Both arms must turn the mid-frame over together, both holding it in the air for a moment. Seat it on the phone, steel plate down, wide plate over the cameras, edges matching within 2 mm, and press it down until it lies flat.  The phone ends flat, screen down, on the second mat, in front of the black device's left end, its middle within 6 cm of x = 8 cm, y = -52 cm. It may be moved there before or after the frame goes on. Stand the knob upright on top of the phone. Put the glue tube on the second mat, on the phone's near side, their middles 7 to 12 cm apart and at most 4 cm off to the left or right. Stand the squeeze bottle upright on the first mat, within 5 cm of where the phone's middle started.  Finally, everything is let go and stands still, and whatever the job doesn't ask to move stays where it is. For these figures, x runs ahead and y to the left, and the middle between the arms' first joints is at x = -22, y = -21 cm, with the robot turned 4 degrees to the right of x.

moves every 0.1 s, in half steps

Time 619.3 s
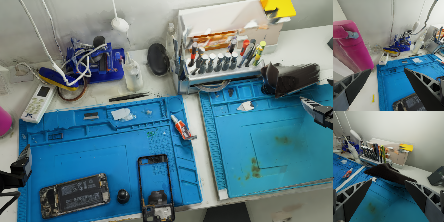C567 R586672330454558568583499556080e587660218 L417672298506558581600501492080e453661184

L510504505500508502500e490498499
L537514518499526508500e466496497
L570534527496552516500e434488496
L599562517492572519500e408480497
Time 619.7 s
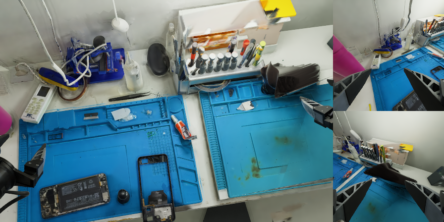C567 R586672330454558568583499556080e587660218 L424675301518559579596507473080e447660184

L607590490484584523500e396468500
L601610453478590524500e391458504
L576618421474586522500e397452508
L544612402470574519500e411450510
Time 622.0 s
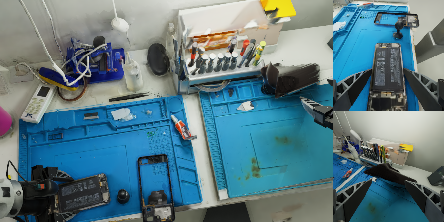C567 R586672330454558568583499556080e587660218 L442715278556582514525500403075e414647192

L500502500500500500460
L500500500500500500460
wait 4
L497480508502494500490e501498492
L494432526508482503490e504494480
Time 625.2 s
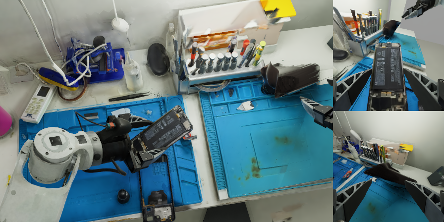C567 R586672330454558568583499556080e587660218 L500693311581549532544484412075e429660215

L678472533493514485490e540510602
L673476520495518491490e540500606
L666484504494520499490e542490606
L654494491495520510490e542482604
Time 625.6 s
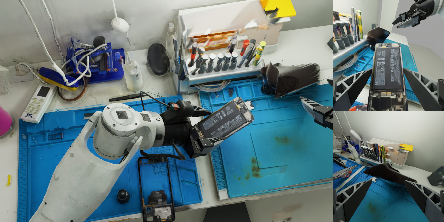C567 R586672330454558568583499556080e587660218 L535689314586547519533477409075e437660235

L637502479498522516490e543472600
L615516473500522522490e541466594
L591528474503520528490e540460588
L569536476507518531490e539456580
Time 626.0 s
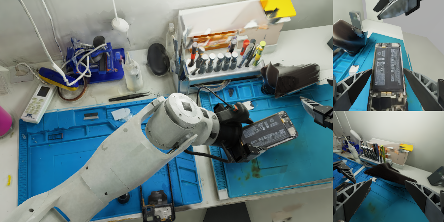C567 R586672330454558568583499556080e587660218 L555692310581558508524479405075e445654252

L544542484511516533490e534454569
L523546492513512533490e533454559
L510542499513510531490e527458551
L499538506513508529490e526462541
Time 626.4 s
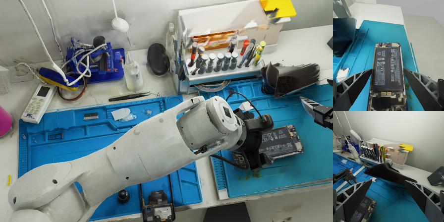C567 R586672330454558568583499556080e587660218 L562701307565576506518492402075e452645265

L493532511512506525490e521468532
L491522511510504517490e514476523
L493514509507502511490e507484513
L495506506e503494506
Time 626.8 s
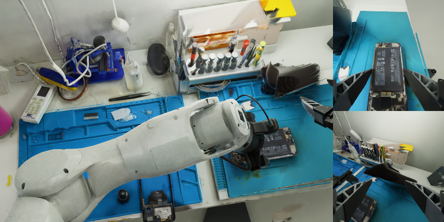C567 R586672330454558568583499556080e587660218 L561705308557582509516499401075e454641269

L498502504
L498500504
L498500504
L498500504
hold
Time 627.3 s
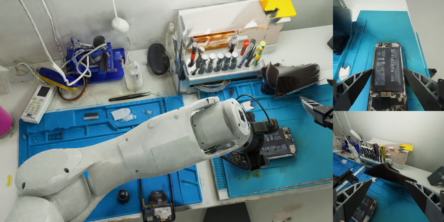C567 R586672330454558568583499556080e587660218 L561705308556582509516500401075e455641269

hold
hold
L500510502
L500520500
L500522498
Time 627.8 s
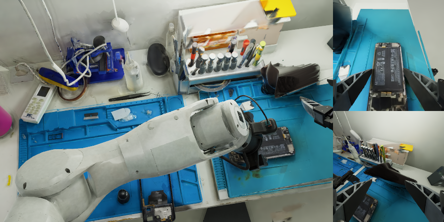C567 R586672330454558568583499556080e587660218 L560707309556582510517500401075e455641269

L502518496
L502512498
L502510498
L502506498500500500514e499492506
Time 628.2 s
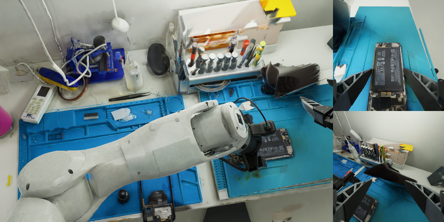C567 R586672330454558568583499556080e587660218 L561709308556582510517500401075e455641268

L502502498500500500506e499492508
L500500502500500500505
hold
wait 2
L498490498
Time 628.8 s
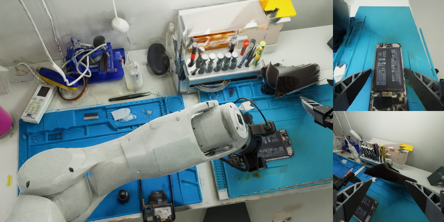C567 R586672330454558568583499556080e587660218 L561709308556582510517500401079e455640269

L496480498
L494464501
L492454501
L496468504
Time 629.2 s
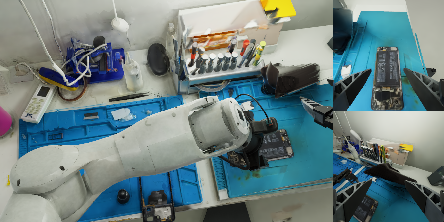C567 R586672330454558568583499556080e587660218 L560703308556582509517500401079e453639270

L498488504e493486509
Le495490508
L496502504
hold
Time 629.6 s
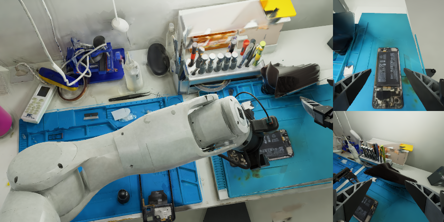C567 R586672330454558568583499556080e587660218 L560702308557582509517500401079e452637271

hold
hold
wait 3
L500496500502504498500e498496502
L502490498510514497500e491490507
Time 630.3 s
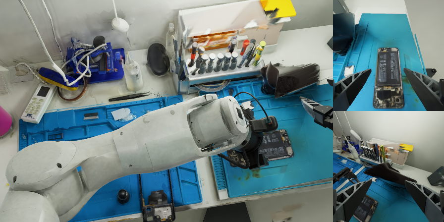C567 R586672330454558568583499556080e587660218 L560701308557581510514502401079e452637272

L503482494518528496500e485480513
L500480484524542496500e478470516
L487482473528554501500e472462519
L468492457532568505500e466454519
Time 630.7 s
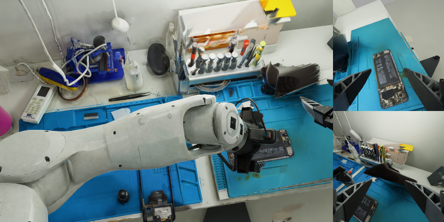C567 R586672330454558568583499556080e587660218 L559698304562579504480520404079e447630274

L443504446531576513500e462448518
L409522441530582525500e462444516
L383530447527584533500e462444515
L355536460524580540500e463444511
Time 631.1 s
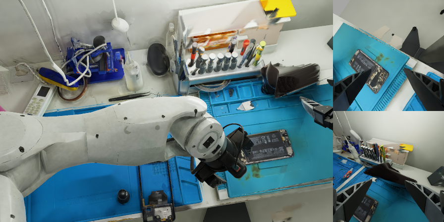C567 R586672330454558568583499556080e587660218 L538703292543590488426527439079e439620278

L341534479524574544500e465446507
L342526495520566546500e471450505
L359514507516552542500e478458502
L390504514513538533500e482470500
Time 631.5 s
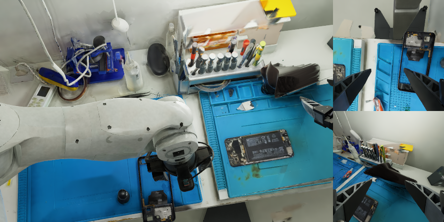C567 R586672330454558568583499556080e587660218 L511707291511599489403508477079e434611278

L435500510508522521500e490482499
L475500506503508508500e496492500
L494500501
hold
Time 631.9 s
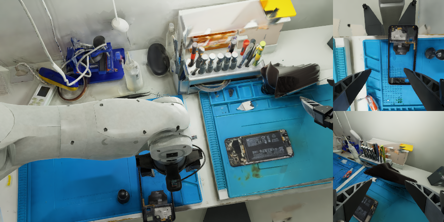C567 R586672330454558568583499556080e587660218 L503707292501600491401500487079e433609278

hold
hold
L498512500500500500460
L496524502498500500460
L498528498496500498460
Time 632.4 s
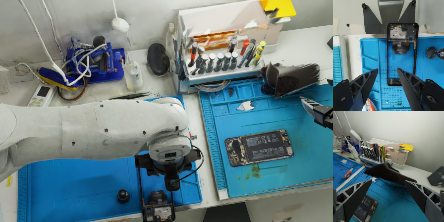C567 R586672330454558568583499556080e587660218 L502710292501600491401500487040e433610278

L500526500498500498472
L500520498500500500485
L500516498500500500495
L502512498
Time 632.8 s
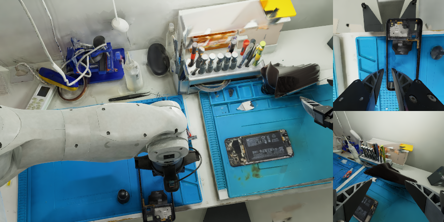C567 R586672330454558568583499556080e587660218 L502714293501600490401500487019e433612278

L502512498
L504510498
L502508498
L502504498500500500482
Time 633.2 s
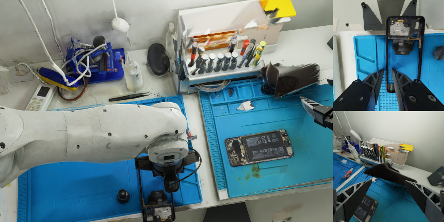C567 R586672330454558568583499556080e587660218 L502715293501600490401500487018e434613278

L502502498500500500482
L502502498500498500494
hold
hold
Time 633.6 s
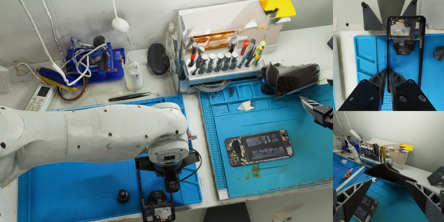C567 R586672330454558568583499556080e587660218 L502715292501600491401500487003e434613278

hold
L502490498
L500480498
L502464500
L502454502
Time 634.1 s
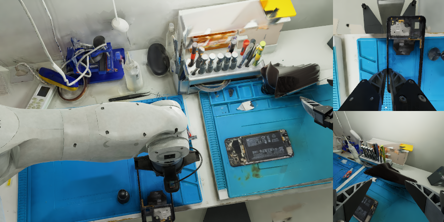C567 R586672330454558568583499556080e587660218 L501711292501599490401500487003e433611278

L504468504
L502488504
hold
hold
L509496495498498498497e498502498
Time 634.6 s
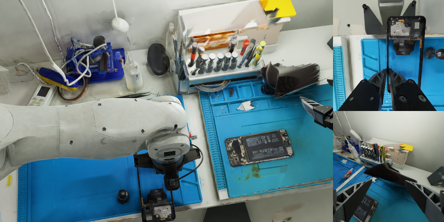C567 R586672330454558568583499556080e587660218 L502708292501600490401500486003e432610278

L525492486493492491497e494512495
L547484474486482481497e489524489
L565474468480474474497e482534482
L580460465475466467497e480544476
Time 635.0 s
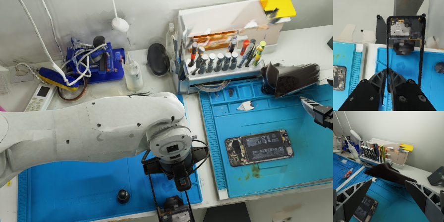C567 R586672330454558568583499556080e587660218 L512704287517596480405511471003e430615275

L588444464470458461497e475552469
L587430474466452459497e472558461
L580416485462450458497e472562455
L564404502458446456497e469564447
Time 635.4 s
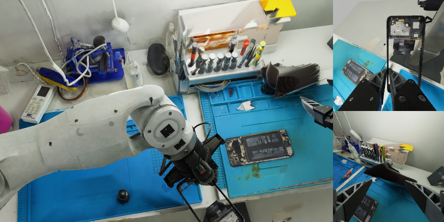C567 R586672330454558568583499556080e587660218 L527691282548583470423523441003e425625269

L544398520456444456497e468562439
L519396536456444460497e468558433
L496400546453444461497e469552429
L473406554455446464497e469546425
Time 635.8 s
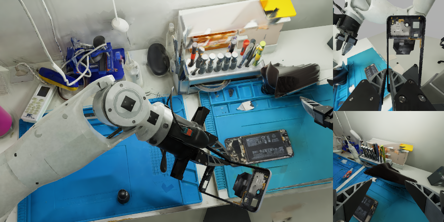C567 R586672330454558568583499556080e587660218 L532669288580553473460516410003e418636256

L450418558457450466497e471540423
L436428558459454468497e473532425
L425440553462456474497e475524427
L421450545468462477497e476516431
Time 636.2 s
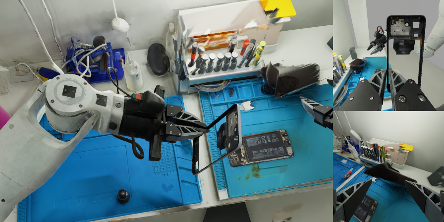C567 R586672330454558568583499556080e587660218 L520654300596528491493491401003e413643241

L422458537474468479497e480510440
L427470529477474486497e485506448
L440476520481480488497e488504459
L456482514487486491497e491502469
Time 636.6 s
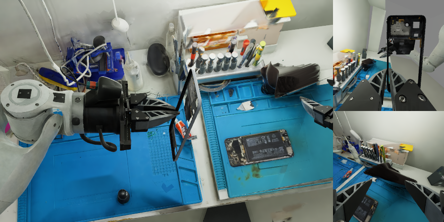C567 R586672330454558568583499556080e587660218 L505646306599515507511473404004e409644230

L473490507492490495497e494500481
L490496503e497500490
hold
hold
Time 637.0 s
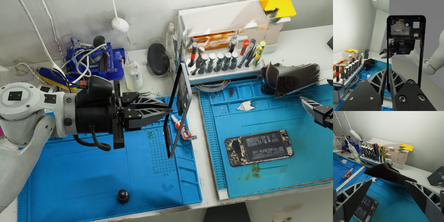C567 R586672330454558568583499556080e587660218 L502645307599513510513471405004e408644228

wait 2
R492498501500498500500e502500500
R470496501504490504500e504498500
R438490500507478509500e508496501
R410488497509468511500e514494503
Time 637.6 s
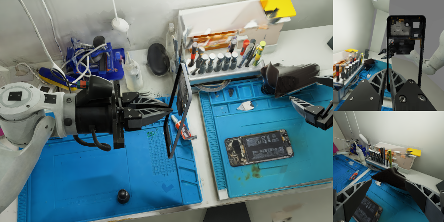C567 R579670330447554565578500563080e588660218 L502645307599513510513471405004e408644228

R389486489508462517500e518492504
R374482478510456521500e520490504
R365476463511452527500e522488504
R362470449511452531500e524488504
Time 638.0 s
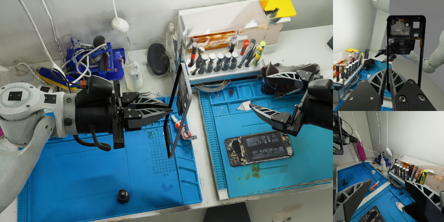C567 R552665326421537548553504585080e591658219 L502645307599513510513471405004e408644228

R367466437509452535500e524486504
R376460426506454541500e526484506
R391456419502458544500e526484504
R409454419498464546500e526482504
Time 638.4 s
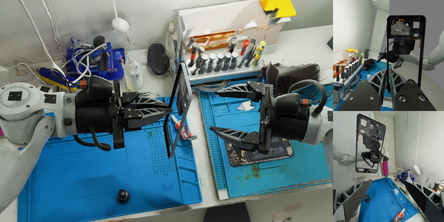C567 R523653308401502516516511598080e597655220 L502645307599513510513471405004e408644228

R429454423493470548500e526482504
R448456431490476545500e524482504
R465460442486482543500e522484504
R478466456484488539500e520484504
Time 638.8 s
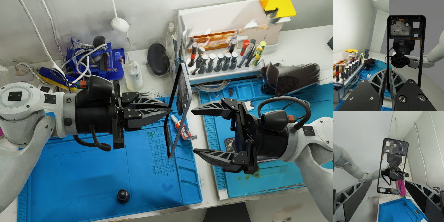C567 R512642295405468501494519598080e601652221 L502645307599513510513471405004e408644228

R487476467483492533500e518486504
R494484477481494528500e516486504
R499490486484498523500e514488503
R501496492489500515500e510492501
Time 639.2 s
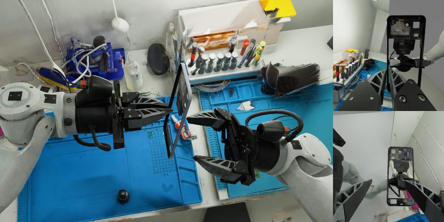C567 R511638290414450502486528595080e604650222 L502645307599513510513471405004e408644228

R502500496493500507500e506494501
Re504496500
R502504500
R500504502
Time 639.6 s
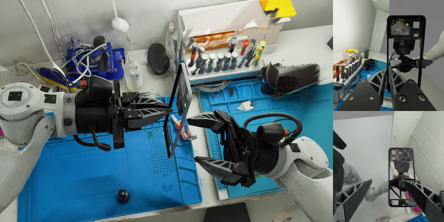C567 R511637290415448503486529595080e604649222 L502645307599513510513471405004e408644228

R500504502
R500504502
hold
hold
hold
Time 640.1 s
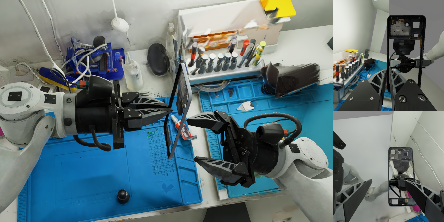C567 R511638290415448503486530594080e604649222 L502645307599513510513471405004e408644228

R496498502500500500460
R490496501500500498460
R488494499500500498460
R488490495500498500469
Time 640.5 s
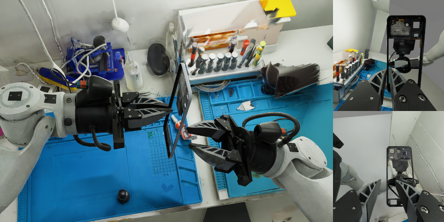C567 R510638291414449505487530594029e604649222 L502645307599513510513471405004e408644228

R490490495502498500481
R490490497502498500493
R490490497
R488490495
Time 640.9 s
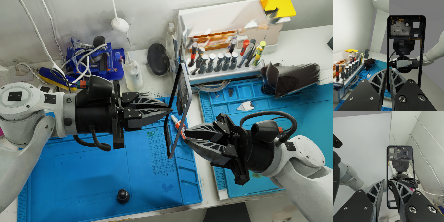C567 R508637291414449504487530594017e604650223 L502645307599513510513471405004e408644228

R488490495
R492490495
R492490497
R490490497
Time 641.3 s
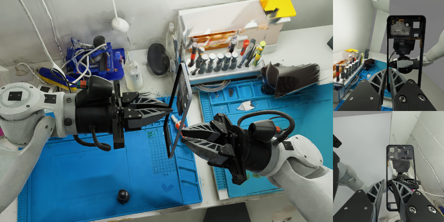C567 R507637291414449504487530594017e603650223 L502645307599513510513471405004e408644228

R490490495
R490490495
R490490495
R492488495
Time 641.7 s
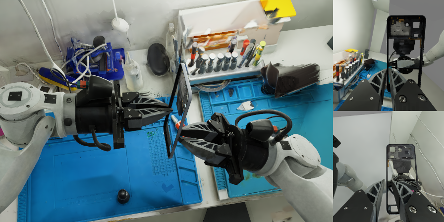C567 R506636291414449504487530594017e603650223 L502645307599513510513471405004e408644228

R492490495
R494492495502498502483
R496494496502498502483
R498494498500500500495
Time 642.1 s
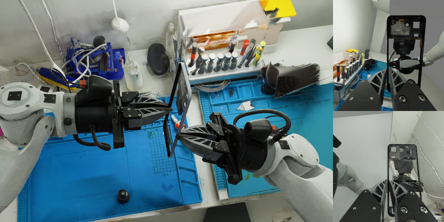C567 R505635290414449503486530594003e603651224 L502645307599513510514471405004e408644228

R498496498
R498496498
hold
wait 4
R498498500503496492497 L500500500501498492497
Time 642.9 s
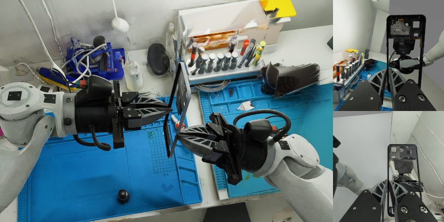C567 R505635290414450503486530594003e603650224 L502645307599512510513471405003e409644227

R498498500503494486497 L502500500502496484497
R498500500504492476497 L502502500502492476497
R498502498505490470497 L502502500505490470497
R498502498507490467497 L504504500503490468497
